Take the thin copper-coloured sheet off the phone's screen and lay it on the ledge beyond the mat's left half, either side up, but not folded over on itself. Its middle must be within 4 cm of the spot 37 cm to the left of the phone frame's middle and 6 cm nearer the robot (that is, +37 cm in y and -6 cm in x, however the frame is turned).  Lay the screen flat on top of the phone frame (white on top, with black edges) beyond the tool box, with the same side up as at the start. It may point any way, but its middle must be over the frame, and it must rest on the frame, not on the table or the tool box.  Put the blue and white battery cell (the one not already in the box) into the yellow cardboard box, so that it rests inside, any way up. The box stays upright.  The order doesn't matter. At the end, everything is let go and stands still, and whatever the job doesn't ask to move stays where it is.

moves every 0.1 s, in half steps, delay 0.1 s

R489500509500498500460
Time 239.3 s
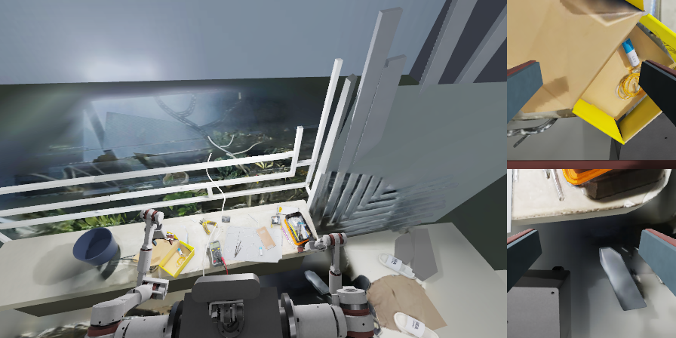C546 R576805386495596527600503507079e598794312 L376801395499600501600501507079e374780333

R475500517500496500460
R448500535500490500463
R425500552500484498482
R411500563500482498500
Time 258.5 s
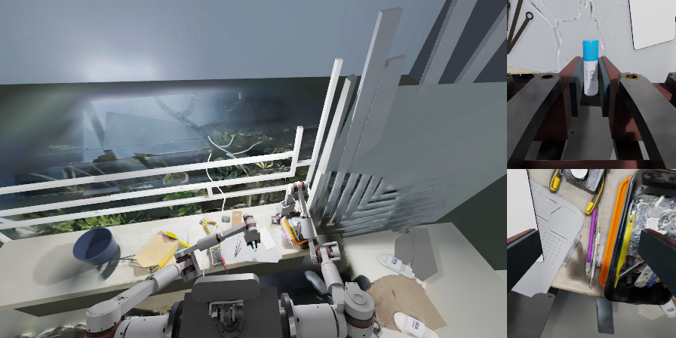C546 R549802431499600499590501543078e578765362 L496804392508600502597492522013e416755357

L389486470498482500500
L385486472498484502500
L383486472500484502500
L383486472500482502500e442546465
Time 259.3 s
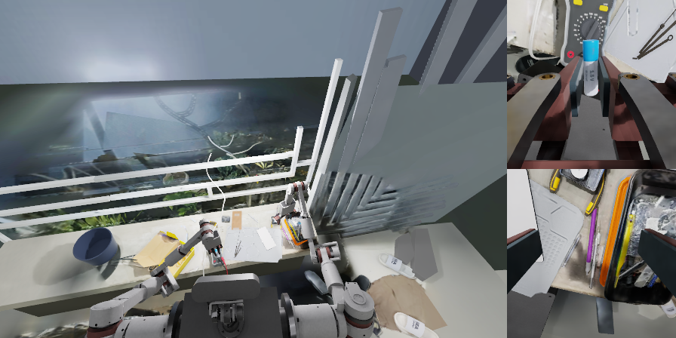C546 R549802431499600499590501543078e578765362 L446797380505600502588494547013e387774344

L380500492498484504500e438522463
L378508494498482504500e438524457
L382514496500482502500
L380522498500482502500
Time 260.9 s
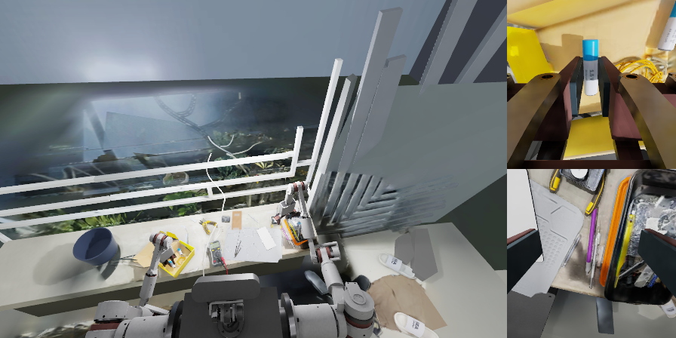C546 R549802431499600499590501543078e578765362 L386823376500600501571499571012e377794307

hold
hold
hold
R493506490 L500500500500500500514
R483512481 L500500500500500500513
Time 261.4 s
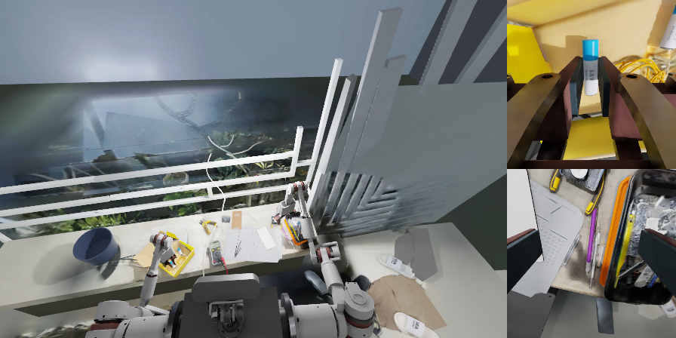C546 R548802431499600499590501543078e577765362 L386823376500600500570500571014e378794307

R464526458 L500500500500500500509
R447538439500498498500
R436550429 L500484500
R432556424 L500470500e521496519
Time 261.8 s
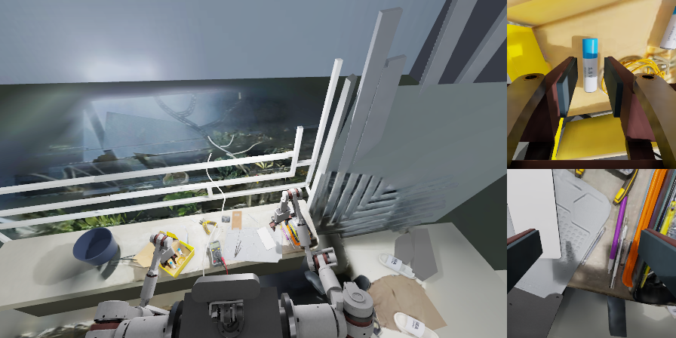C546 R540808421500600500590500543078e574772355 L386823376500600500570500571024e378794308

R443554433 L500434506e530488546
R455550448 L504404506
R470536466 L501406524
R481522479 L500420538
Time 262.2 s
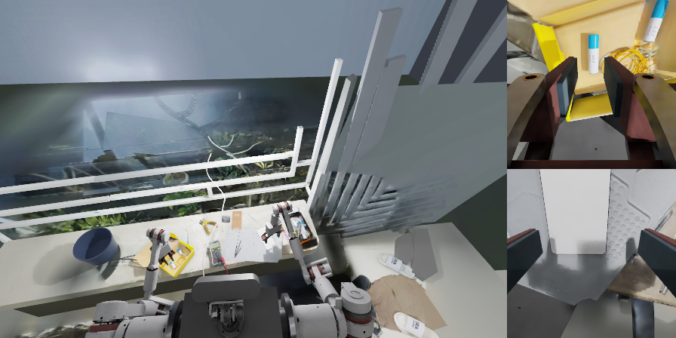C546 R528820407500600499590500544078e568780345 L385806377500600500571500571024e383790319

R493510490 L500444532
R498502496 L499468524
L499486510e515492515
L500496502e516498505
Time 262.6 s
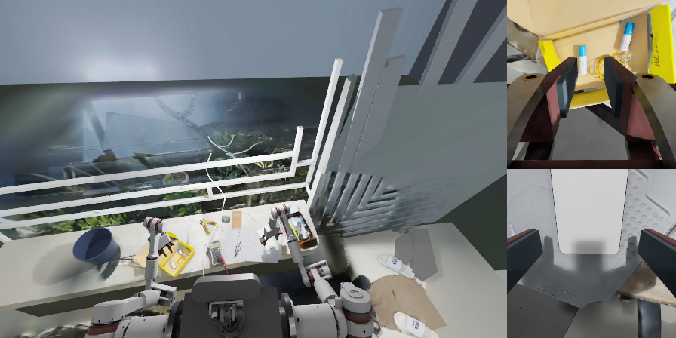C546 R527821407500600499590500544078e568782343 L385798382500600500571500571024e384785328

hold
hold
hold
R500514500
R500526498
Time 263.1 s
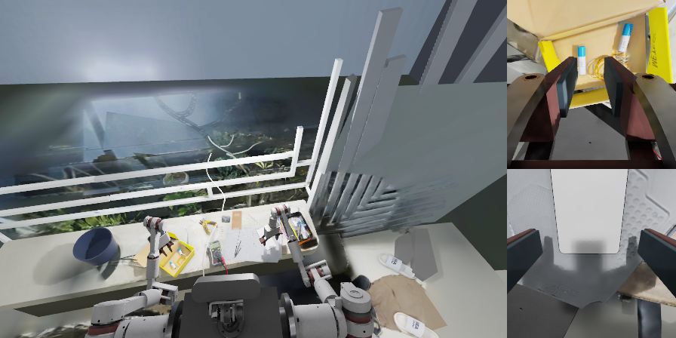C546 R527821407500600499590500544078e568782343 L385798382500600501570500571024e386785329

R500530498
R500534498
R502524498
R500514498
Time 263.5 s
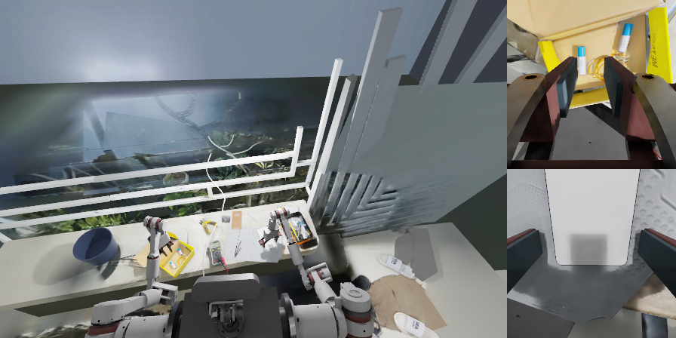C546 R526827406500600500590500544078e568784340 L385798382500600501570500571024e386785329

R500506500
hold
hold
hold
R500500500502500500476
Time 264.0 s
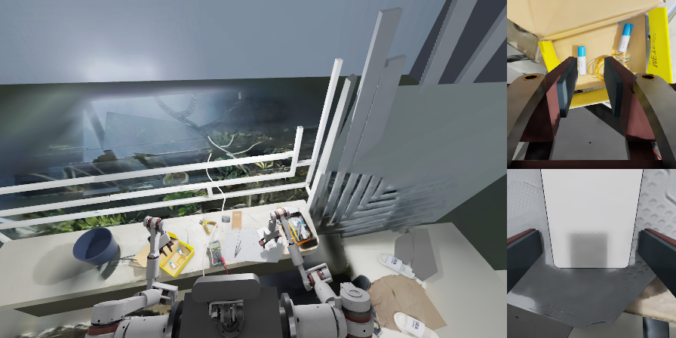C546 R526828406500600499590500544078e568784339 L385798382500600501570500571024e386785329

R500500500502500500476
R500500498500500500484
R500502498500500500488
R500502500500500500488
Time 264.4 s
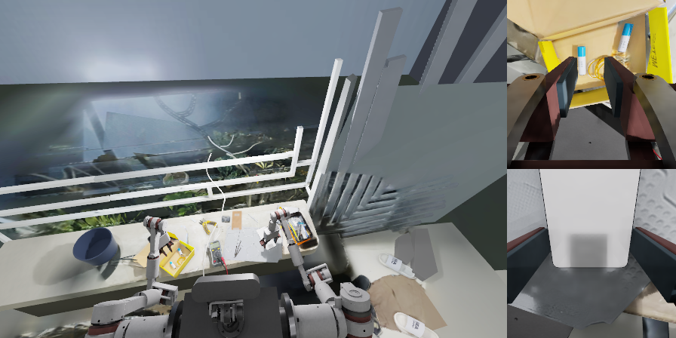C546 R526828407500600501590500543067e568785338 L385798382500600501570500571024e386785329

R500500500500500500488
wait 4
R501498486500510500490
R503496472500520500490
R507498446500538500490
R508500426500554500490
R508502418500554500490
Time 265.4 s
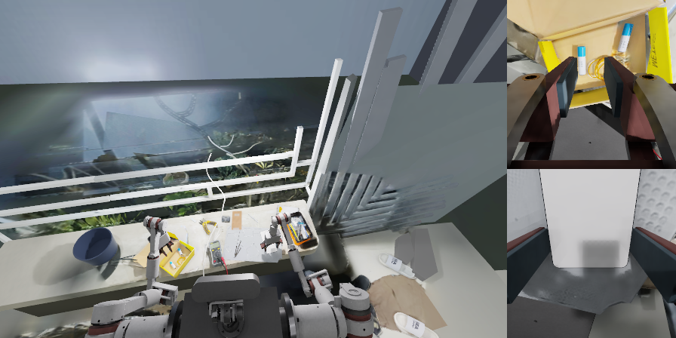C546 R528828396501600501599499516067e567789330 L385798382500600501570500571024e386785329

R508502416500552500490
R506502422500528502490
R504500430
R504502452
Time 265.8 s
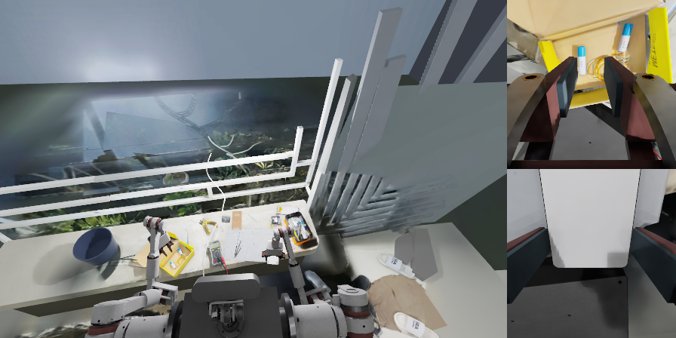C546 R530828379500600501600500493067e565794317 L385798382500600501570500571024e386785329

R503502472
R501500488
hold
hold
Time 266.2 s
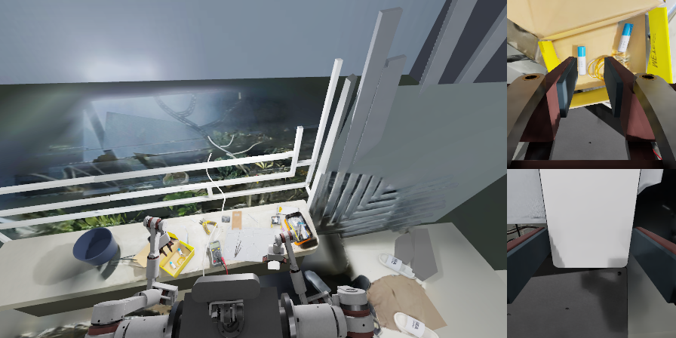C546 R530828376500600501600500493067e566795312 L385798382500600501570500571024e386785329

hold
R500500500500500500514
R500500500500500500509
R500500500500500500506
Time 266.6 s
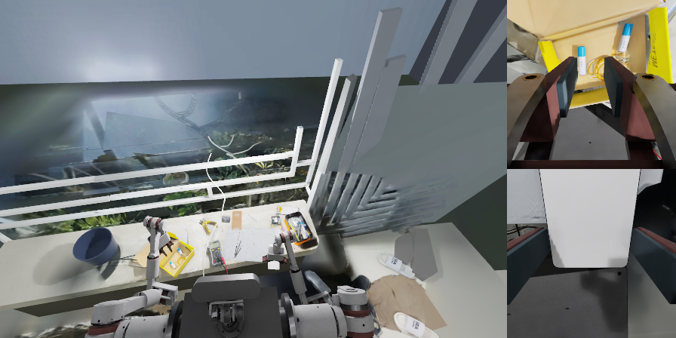C546 R530828376500600501600500493075e566795312 L385798382500600501570500571024e386785329

hold
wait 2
R500506500
R500514498498498500500
R500508498
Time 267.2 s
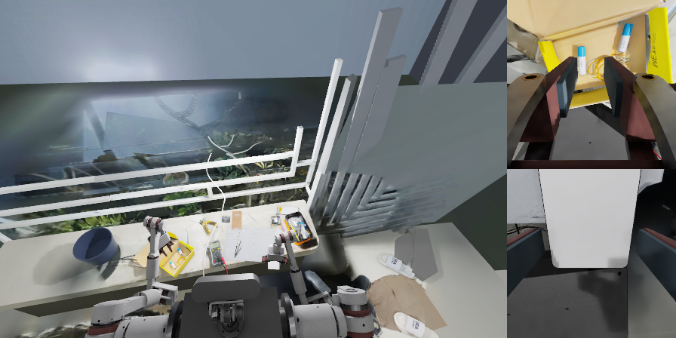C546 R530829375500600500600500493075e566796312 L385798382500600501570500571024e386785329

hold
hold
hold
R500500500500500500479
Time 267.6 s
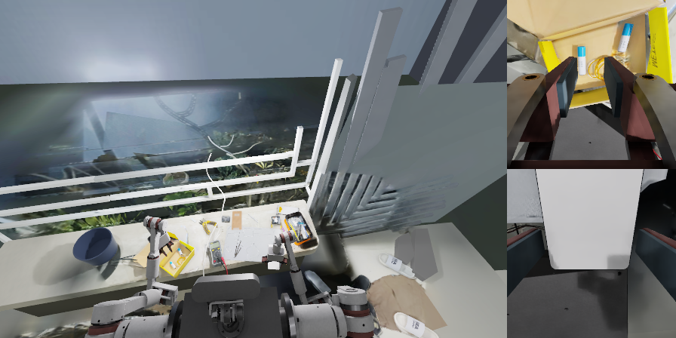C546 R530829375500600500600500493075e566796312 L385798382500600501570500571024e386785329

R500500500500500500479
R498500500500500500487
R500500500500500500488
R500500500500500500488
R500500500500500500488
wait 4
R500488504500506500490
R501474510500512500490
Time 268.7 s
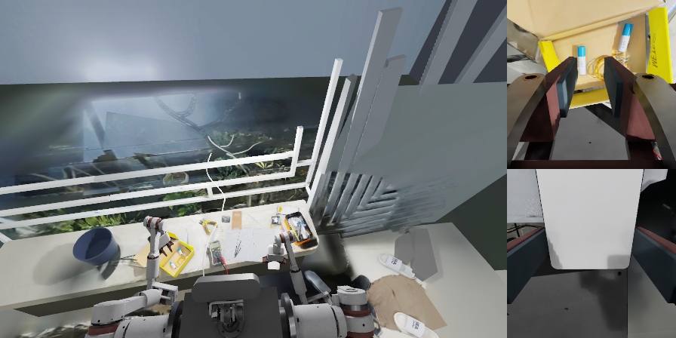C546 R530829375501600499600499492067e565795314 L385798382500600501570500571024e386785329

R503442524502524502490
R504416534504536502490
R507418562504544502490
R512426587504550504490
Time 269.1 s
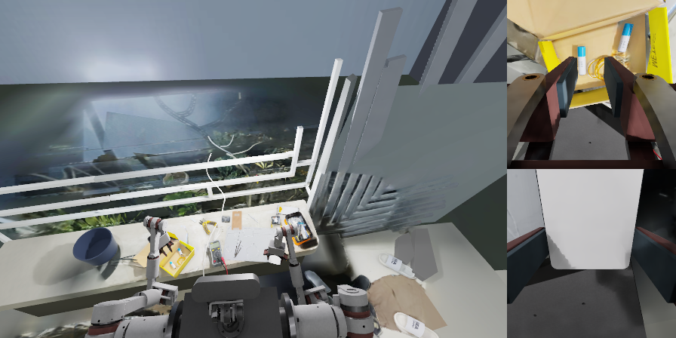C546 R532814383500600501594500466067e560790323 L385798382500600501570500571024e386785329

R515454605504550504490
R518480617504548502490
R520488617502546502490e498456572
R520490617502546504490e502452572
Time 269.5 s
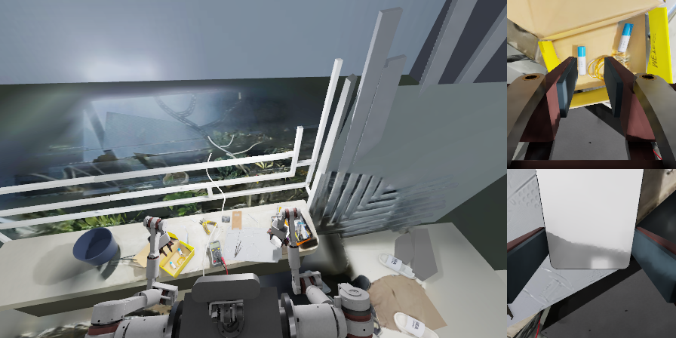C546 R535808407498600503574503433067e555781339 L385798382500600501570500571024e386785329

R524490619502546502490
R522490617502546502490
R520490617504546502490
R520490617502546502490
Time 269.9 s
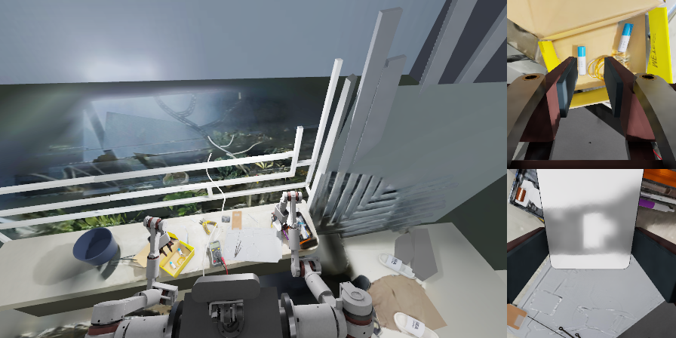C546 R541807430499600506549506413067e555770352 L385798382500600501570500571024e386785329

R520488615502544502490
R520488613502544502490
R519490601502538504490e525412567
R517488589502534502490
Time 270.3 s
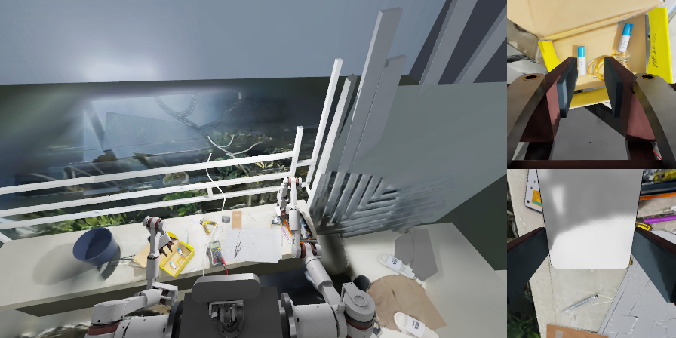C546 R545806458499600508513508401067e556752368 L385798382500600501570500571024e386785329

R514516569500522500490
R507538552500510502490
R507560526
R504570508
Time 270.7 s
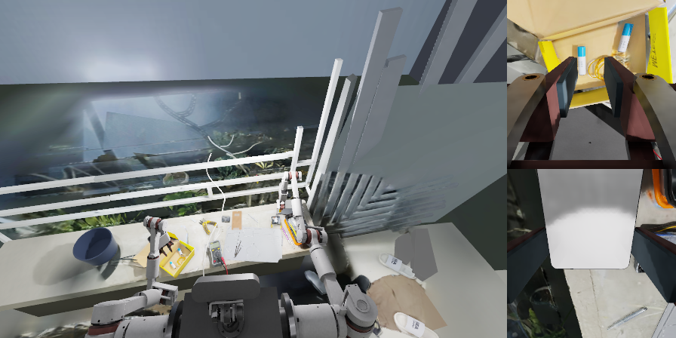C546 R547814470500600509501509400067e561739376 L385798382500600501570500571024e386785329

R502562500
R500548498
R500532500
R498518498
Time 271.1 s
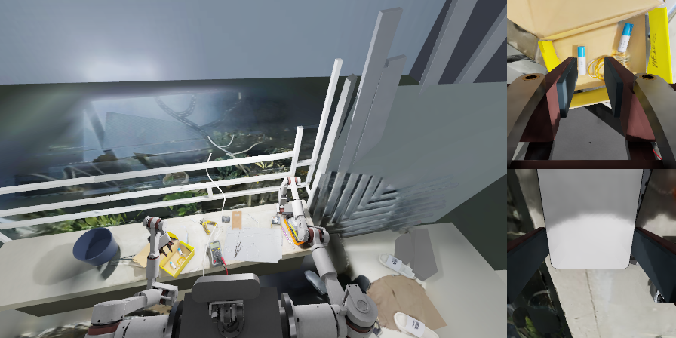C546 R548825469500600509501509400067e563738376 L385798382500600501570500571024e386785329

R498508500
hold
hold
hold
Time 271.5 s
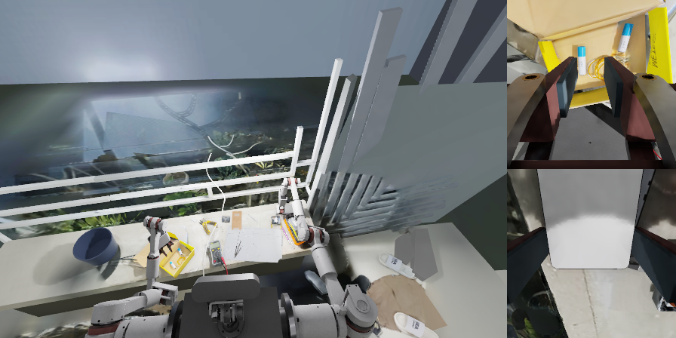C546 R548826470499600509501509400067e563738376 L385798382500600501570500571024e386785329

R500500500500500500514
R500500500500500500512
R500500500500500500510
hold
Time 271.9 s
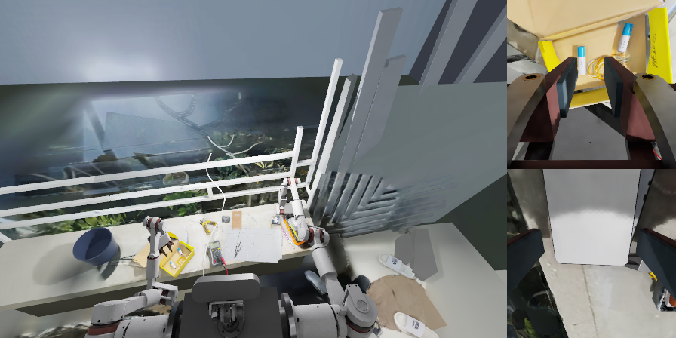C546 R548826470499600509501509400077e563738376 L385798382500600501570500571024e386785329

hold
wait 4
R500488500
R500474500
R498448498
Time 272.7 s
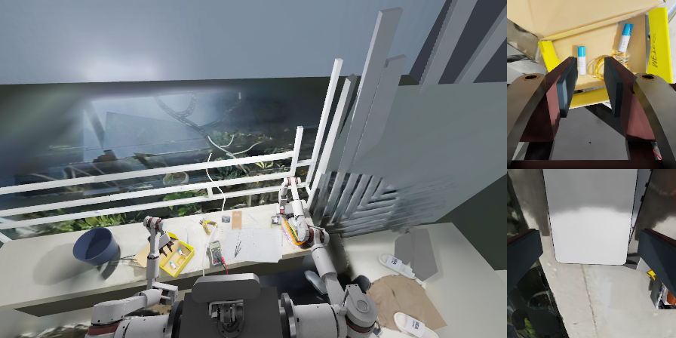C546 R548824469500600509501509400077e562738376 L385798382500600501570500571024e386785329

R498426496
R495418484
R493416472
R492432464
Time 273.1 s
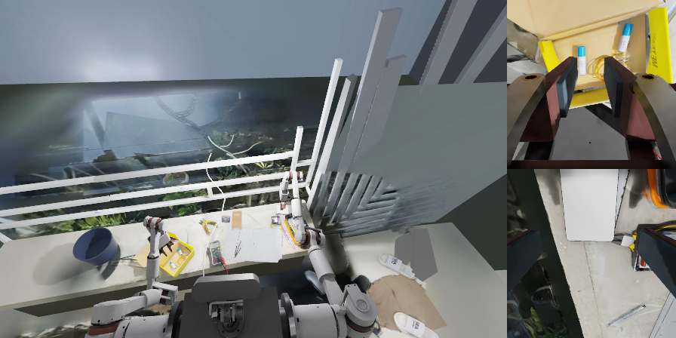C546 R547807467499600509500509400077e558741374 L385798382500600501570500571024e386785329

R490446459
R492466470
R495480482
R499492490
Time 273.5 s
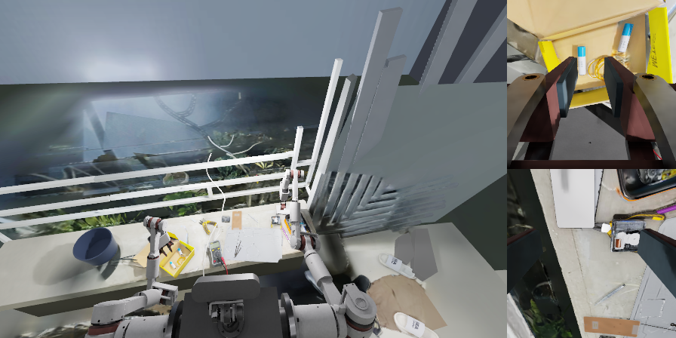C546 R546797460499600509500509400077e553746371 L385798382500600501570500571024e386785329

hold
hold
hold
hold
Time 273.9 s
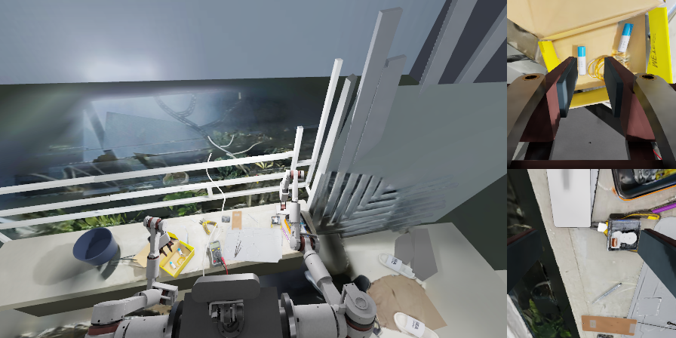C546 R546797459499600509500509400077e553746370 L385798382500600501570500571024e386785329

hold
hold
hold
hold
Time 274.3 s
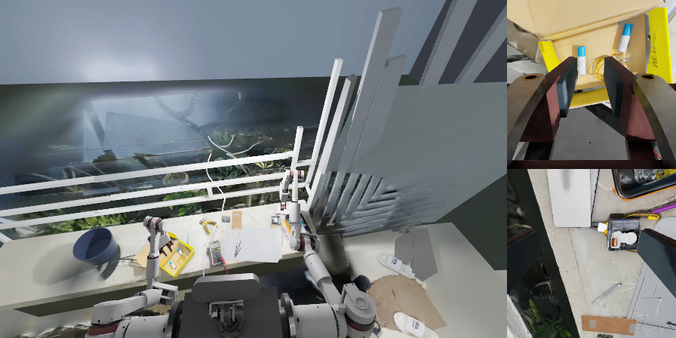C546 R546797459499600509501509400077e553746370 L385798382500600501570500571024e386785329

hold
hold
hold
hold
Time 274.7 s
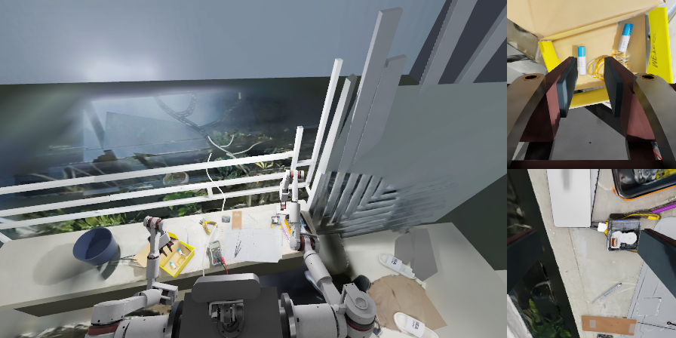C546 R546797459499600509501509400077e553746370 L385798382500600501570500571024e386785329

hold
hold
hold
hold
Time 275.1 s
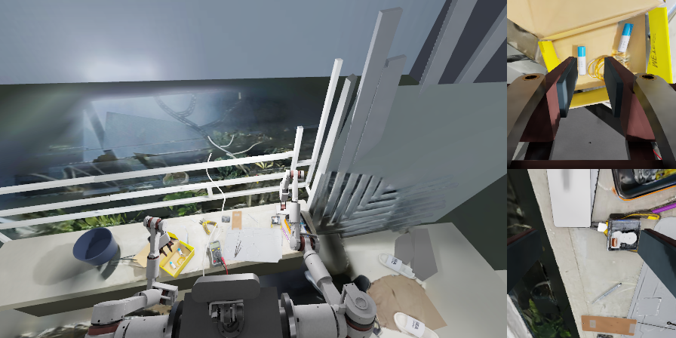C546 R546797459499600509501509400077e553746370 L385798382500600501570500571024e386785329

done
